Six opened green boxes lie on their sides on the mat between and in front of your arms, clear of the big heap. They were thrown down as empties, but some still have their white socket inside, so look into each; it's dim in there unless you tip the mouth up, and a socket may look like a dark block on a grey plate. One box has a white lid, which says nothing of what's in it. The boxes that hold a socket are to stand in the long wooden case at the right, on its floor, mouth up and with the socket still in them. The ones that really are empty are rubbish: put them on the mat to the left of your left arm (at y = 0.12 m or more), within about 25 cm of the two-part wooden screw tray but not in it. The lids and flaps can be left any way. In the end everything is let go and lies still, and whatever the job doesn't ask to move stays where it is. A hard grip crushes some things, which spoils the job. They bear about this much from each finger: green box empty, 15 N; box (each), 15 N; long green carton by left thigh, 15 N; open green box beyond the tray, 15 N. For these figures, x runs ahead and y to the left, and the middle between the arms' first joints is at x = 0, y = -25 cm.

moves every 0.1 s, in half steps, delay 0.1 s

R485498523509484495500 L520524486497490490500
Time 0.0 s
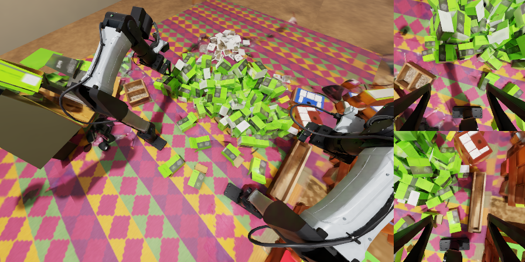C564 R610600288525589539583501444098 L459600386523590538585501447098

R471496546519468489500 L539548472492480481500
R440494575533442483500 L564584446485480476500
R413482598544420478500 L578598434484480472500
R391474606550404479500 L577608424483490480500
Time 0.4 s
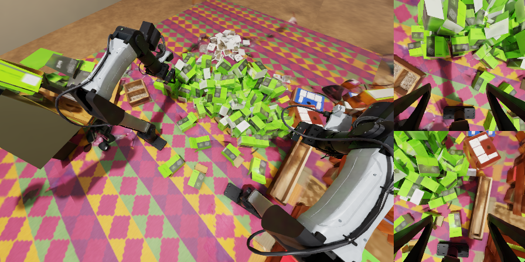C564 R604603296519584551593502462098 L467614377526591531587491451098

R378474609550398481500 L575610421485500489500
R367482600543394489500 L562610416487514500500
R355490589537392495500 L549612409489526509500
R348496571529394504500 L525612403494540521500
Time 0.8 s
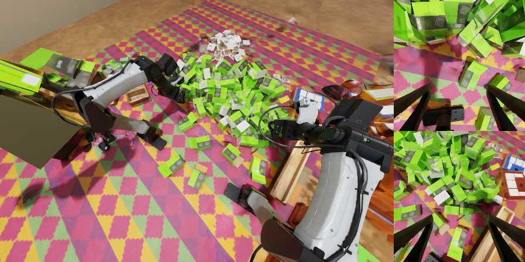C564 R585603311492572569599499512098 L477635360528595516581486443098

R342508558519394510500 L510612397498552528500
R342520542507400520500 L493594411503554529500
R343522528498404528500 L483576430505550527500
R366510512493420529500 L486542468506530516500
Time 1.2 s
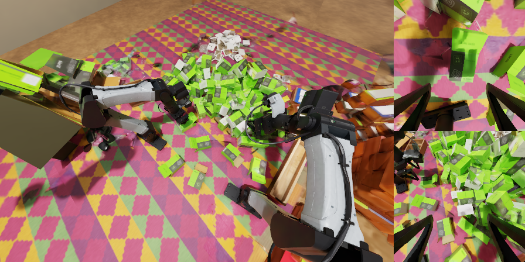C564 R562609321455569556581506558098 L478652342515599506562495421098

R388500498491434529500 L489518491506516508500
R427490486495458522500 L494506502505506503500
R456484482499474517500 L494504502503504503500
R474482482500486513500 L491504502
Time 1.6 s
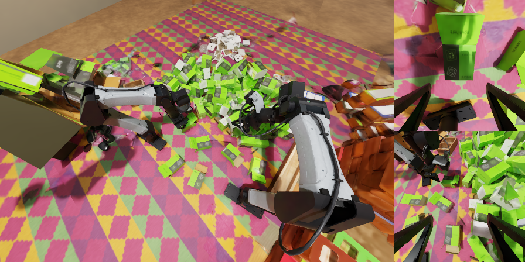C564 R551611323438567540565515575098 L477654341514599507557498418098

R481482487501490510500 L492504499
R484482490501492510500 L490504498
R485482489501494510500 L493504498
R488488492499494508500 L494502500
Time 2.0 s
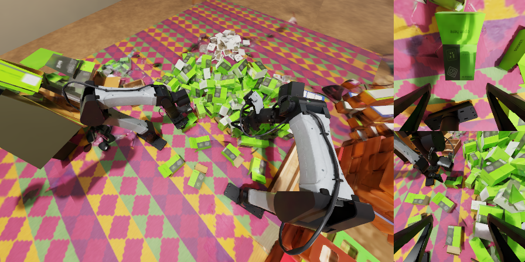C564 R549610322435565539561516577098 L477654342513599508556499417098

R492494494498496504500 L496500498
R495496497
hold
hold
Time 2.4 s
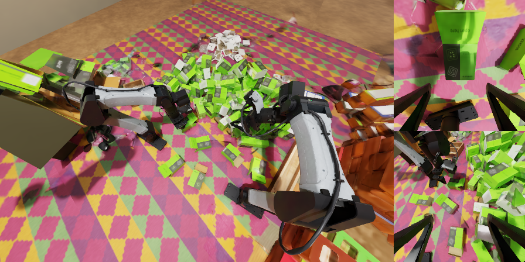C564 R548609321433564537560517578098 L477654342513599508556499417098

hold
hold
hold
hold
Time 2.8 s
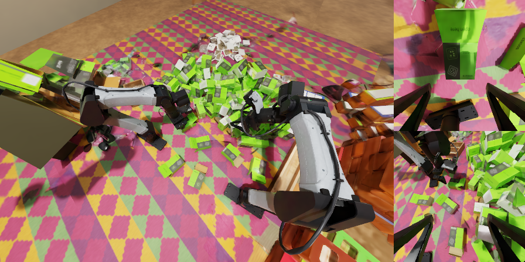C564 R548609321432564537560518578098 L476654341513599508556499417098

R469506516511484509500 L506520500502502496500
R439512531518468519500 L510540502502504493500
R390522546534444534500 L515560505504504492500
R357530554544428549500 L527566511505502490500
R362526544546432551500 L536558514504502489500
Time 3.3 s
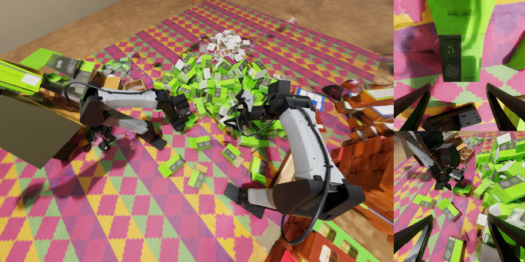C564 R533613327418551525537516591098 L474663341511599507555500417098

R384514536546440548500 L537550516504500489500
R433494520537464534500 L537534516504502489500
R469484510528482524500 L532526513504502489500
R494478505519494513500 L527514511504502492468
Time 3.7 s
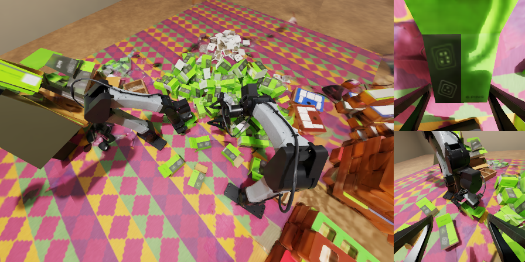C564 R518617331406533509512507599098 L477670342513599508555499416098

R501486502512498508500 L519508507502502493468
R503492497507498505500 L518504506502500493483
R505496496 L514502504
R505498496 L511486504
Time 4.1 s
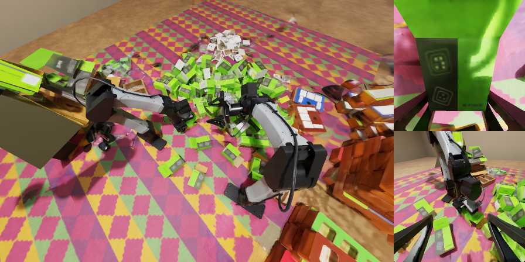C564 R517615332405529509510503599098 L478671342514599508555499416068

R505498496 L510470502
R503498497 L518434500499506490500
R502496499 L530400498500510482500
R500496497 L552376490500526460500
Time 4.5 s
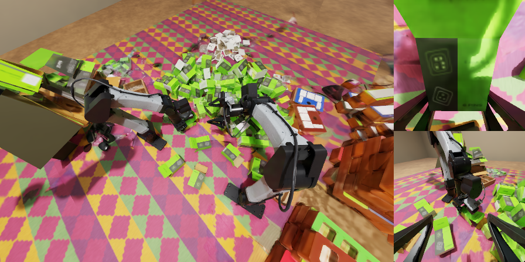C564 R518616332405529509510502599098 L480664343518598510554498416068

R500494497 L560372478499542443500
R500496497 L558380466502556435500
L561380461507564428500
L562376455519570424500
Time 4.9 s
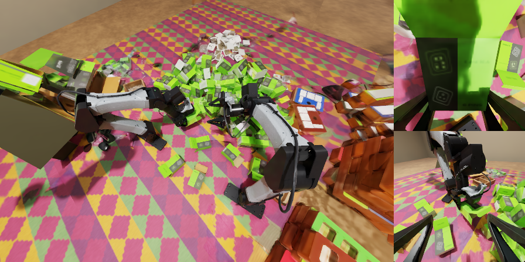C564 R518615332405528509510502600098 L486649341543590507537489408068

L563368457528572419500
L556378461530564424500
L544396465529556436500
L532432473521538456500
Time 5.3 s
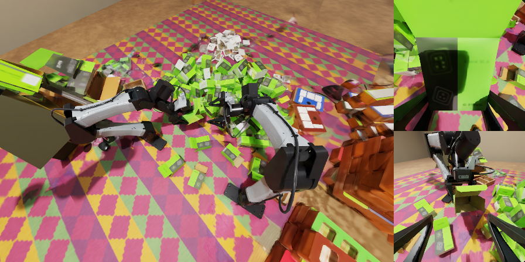C564 R518615332405528509510502600098 L493630335575566498502495400068

L523460483512526474500
L518474490506516482500
L516476494504510486500
L516478497502508487500
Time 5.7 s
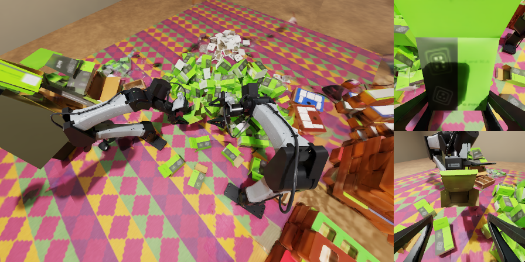C564 R518615332405528509510502600098 L494628333579561494493499400068

L514480498502506487500
L513482500502506490500
L508488501502502493500
L506494500
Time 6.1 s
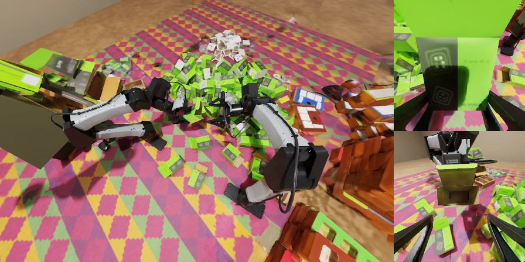C564 R518615332405528509510502600098 L495625333582557492490500400068

hold
hold
hold
hold
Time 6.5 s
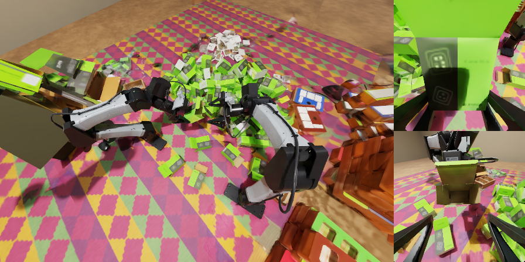C564 R518615332405528509510502600098 L496625333582556493491501400068

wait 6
L472512508501500504500
L445522515
L419536540510496512500
L405546552517498520500
L401550569523502530500
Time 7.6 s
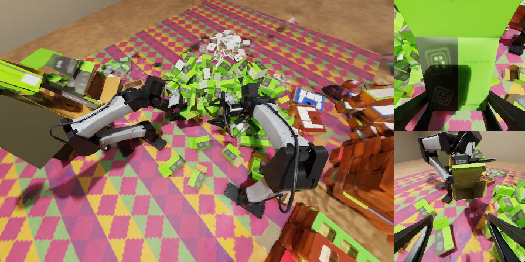C564 R518615332405528509510502600098 L486628343580560505502505400068

L401554581526506540500
L399546588525514547500
L399538591526520549500
L390532596521526553500
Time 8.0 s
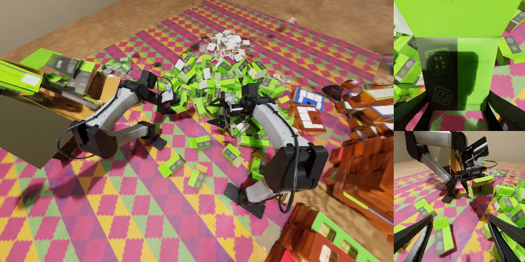C564 R518615332405528509510502600098 L469638360563576515507514401068

L384532596515528555500
L381532601507532554500
L381536601500532552500
L384542601493534551500
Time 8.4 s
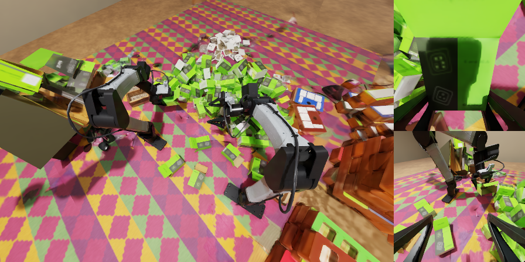C564 R518615332405528509510502600098 L452645380542590513495516402068

L387552599489534549500
L398570581487532543500
L407584566484528537500
L430582538488522526500
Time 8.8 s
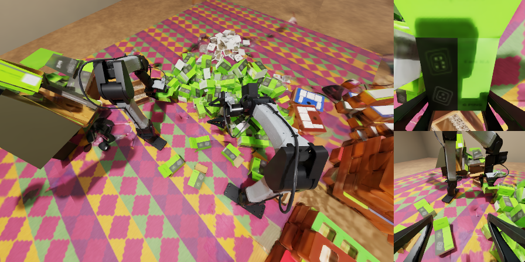C564 R518615332405528509510502600098 L436657396522598503480507402068

L450576527491516518500
L469558510496512511500
L483548501497508505500
L489538491494506502500
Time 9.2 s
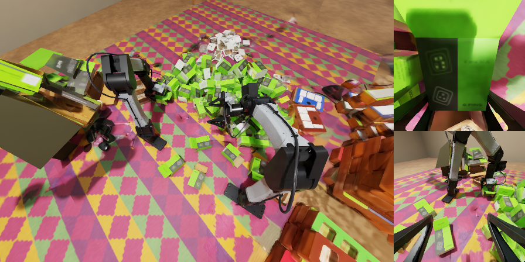C564 R518615332405528509510502600098 L431667401514599501474504404068

L493530485493504501500
L494520484492502499500
L496514480492502499500
L496512480490502498521
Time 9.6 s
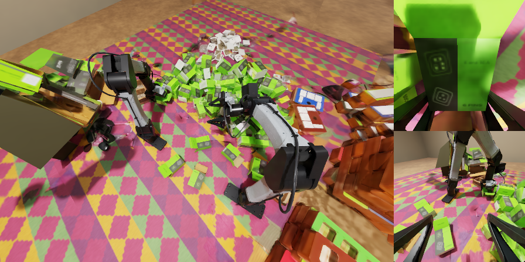C564 R518615332405528509510502600098 L430670402513599502473505404068

L496510480490502498521
L496508480490502498513
L498508479489502499500
L499506480490500498500
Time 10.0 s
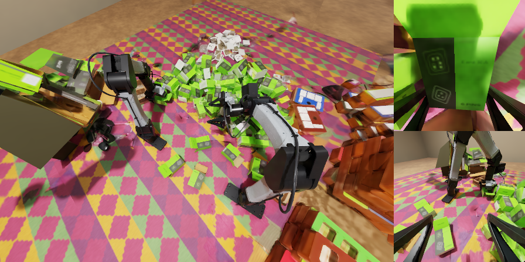C564 R518615332405528509510502600098 L430671402513599502472505404089

L502504480490500498500
L500500484493500498500
L501500489
L502500493
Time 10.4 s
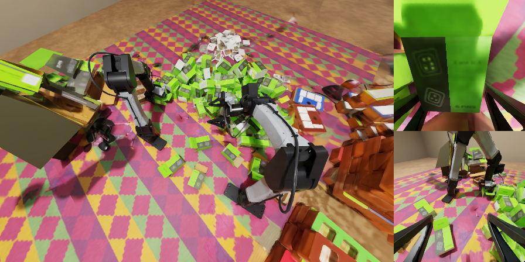C564 R518615332405528509510502600098 L430672400513599498472502404089

hold
hold
hold
R529488507505514490500 L500484500
R559478513511528482500 L497466500
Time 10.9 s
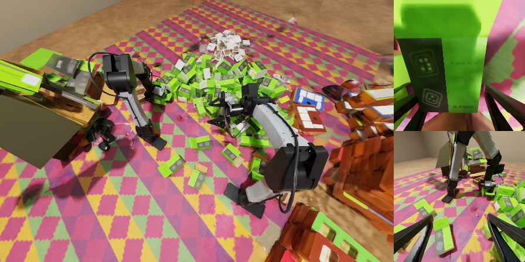C564 R518615332405529510510502599098 L430672399514599497472501404089

R602460521522550471500 L492418496498496501500
R628444528530566464500 L487372498503494503500
R620446527530566467500 L500384448499468517508
R604458530524560472500 L515418385489444530508
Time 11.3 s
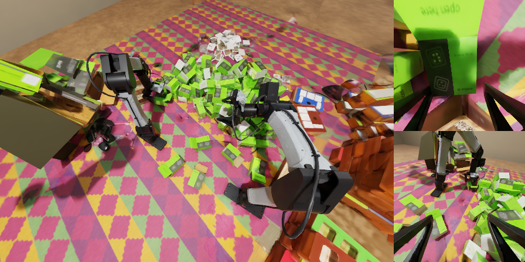C564 R536607333417539540537485592098 L428660398513599497475500403093

R563482528511538482500 L562464366499434535505
R535500526504522492500 L601490391514434535500
R515508521499512496500 L632484448539446522500
R509506516500508497500 L645470498559452505500
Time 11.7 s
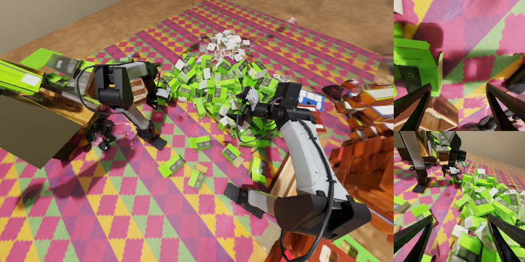C564 R543604334426542553548478585098 L444657375497600496494496400097

R506502513 L653458520565460484500
R505502512 L662452517562466468500
R503500510 L662450493550472457500
R501502507 L664448476540474451500
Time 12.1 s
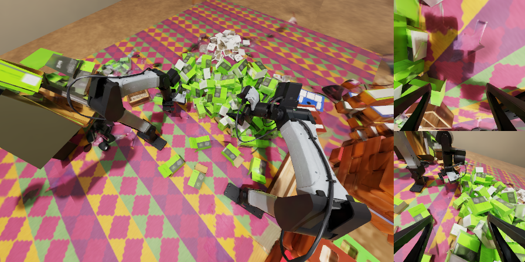C564 R544604335428543555550477584098 L466654371502598518500518402097

R501502504 L660452453524476448500
R500504503 L656458436513476447500
R498504501 L643464415501476452500
R498504501 L639468401494476455500
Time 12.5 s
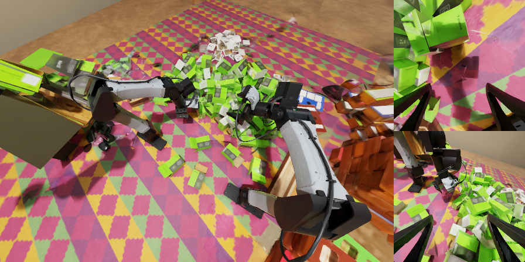C564 R544604336429542556550476583098 L491651356521595523505523403097

R500504500 L626476385485476463500
L621478376480474467500
L603484365477474473500
L591492354475472479500
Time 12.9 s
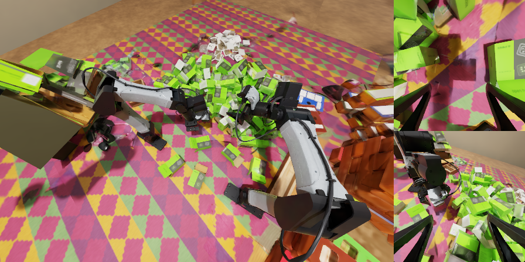C564 R544604336429543556551477583098 L505653333526596514508512401097

L570494372476474484500
L557494391480474488500
L545486438486476486500
L539478472491480484500
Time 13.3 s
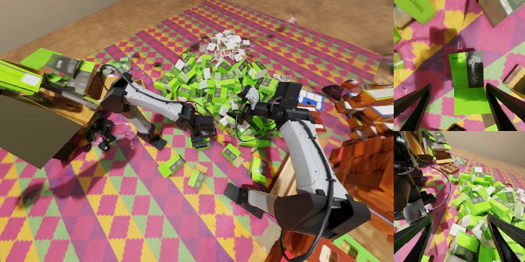C564 R544604336429543555551477583098 L510656314523597506514503401097

L533474493496486483500
L533474496499490483500
L533474496499494483500
L534474497500494484500
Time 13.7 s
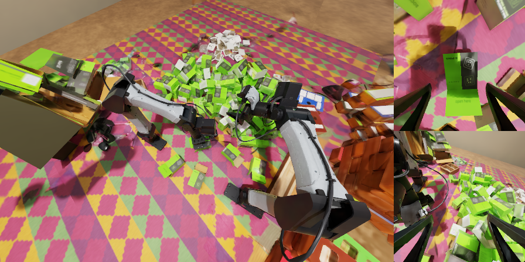C564 R544604336429543555551477583098 L510656314523597505518501402097

L533474498500496484500
L526480499501498486500
L514488501502498490500
L505494503
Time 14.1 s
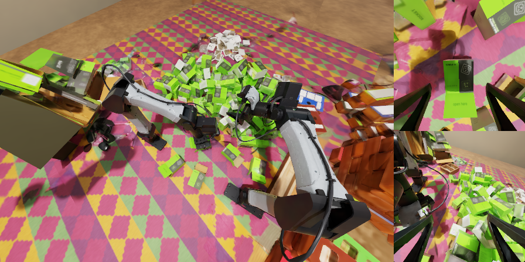C564 R544604336428543555551477583098 L514654313528596505521499402097

L501496502
L498496501
L496498501
L494500500
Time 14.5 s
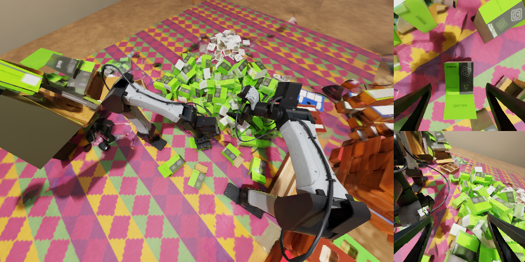C564 R544604336428543555551477583098 L515653314530595506521499402097

L494504500
L494506500
L496506501
L496506501
L496506501
L503526500501500502500
L513546500503498497500
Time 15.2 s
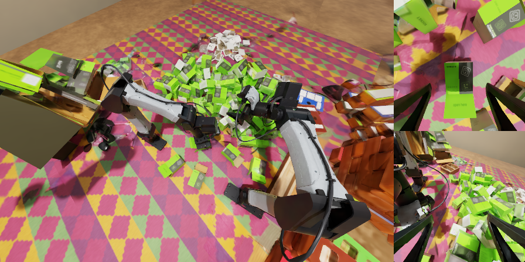C564 R544604336428543555551477583098 L514653313531595506521499402097

L521566500
L531580503
L535574504
L535562504
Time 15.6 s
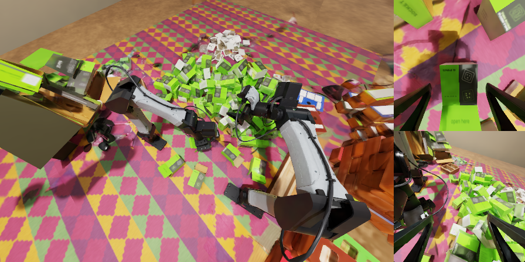C564 R544604336428543555551477583098 L515664313529595507521501402097

L532542504499498493500
L528532505498498494500
L521522506499498496468
L512518505500498500468
